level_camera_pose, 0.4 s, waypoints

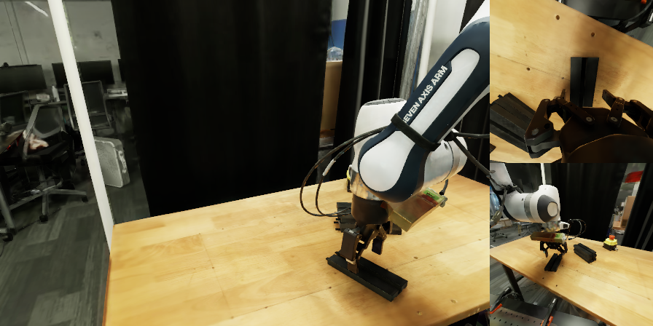R 238 446 548, 0 100 -1, -78 0 -62, 84. Camera 479, -2 35 94, 100 5 0
R559611387500600499422500438084

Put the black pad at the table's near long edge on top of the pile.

R559618387500600500422500438084
